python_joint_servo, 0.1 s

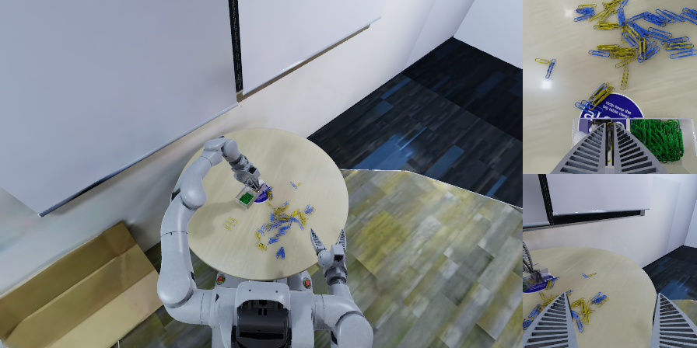R joints -142 5 8 -166 4 -23 8, 363 -256 165, 94 1 -34, 0 -100 -1, 119. L joints -25 15 132 -39 -46 -25 -63, 629 54 67, 0 -36 -93, -82 54 -20, 7. Camera -142 0 1317, 56 2 -83, 4 -100 0
right.servo_j([-2.481, 0.088, 0.139, -2.900, 0.076, -0.409, 0.134])
right.gripper.move(0.119)
left.servo_j([-0.437, 0.261, 2.300, -0.680, -0.811, -0.439, -1.105])
left.gripper.move(0.007)

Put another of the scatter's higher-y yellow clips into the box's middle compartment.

left.servo_j([-0.428, 0.254, 2.315, -0.668, -0.812, -0.445, -1.095])
left.gripper.move(0.005)
